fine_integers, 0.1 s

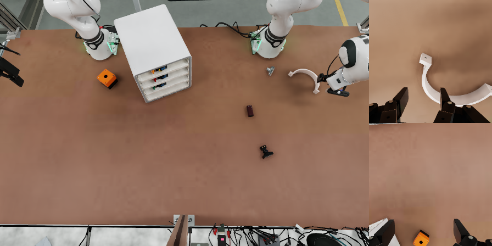R 548 -520 529, 9 1 -100, -2 -100 -1, 89. L 285 763 86, -36 9 -93, -25 -97 0, 52. Camera 859 32 1049, -33 -2 -94, 0 100 -2
54824,-52026,52901,-31322,313,-1391,8912,28522,76308,8633,-30167,3900,5819,5151

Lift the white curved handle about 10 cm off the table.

54823,-52027,52902,-31322,314,-1391,8911,27991,77083,7520,-30007,4228,5806,5218
